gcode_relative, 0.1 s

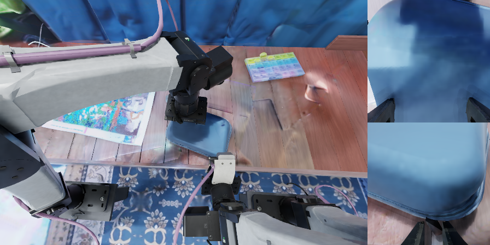R 118 -106 35, 80 5 -60, 6 -100 0, 14. L 238 -10 100, -1 0 -100, -9 -100 0, 57. Camera 59 -21 529, 36 4 -93, 5 -100 -2

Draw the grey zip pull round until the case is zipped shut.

T1 G91 G1 X0.0 Y0.0 Z0.0 A0.0 B0.2 C0.3 S12.9
T2 G91 G1 X0.0 Y0.4 Z-0.6 A0.0 B0.0 C0.0 S57.5
